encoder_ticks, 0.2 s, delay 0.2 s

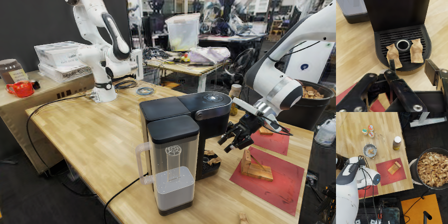R joints -19 31 17 -129 85 141 34, 538 113 83, 27 71 -65, 90 -43 -9, 49. Camera 264 598 542, 69 -52 -50, -61 -79 -2
1835,2404,2241,581,3010,3657,2438,49

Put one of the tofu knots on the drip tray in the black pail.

1834,2432,2246,620,3038,3666,2423,48
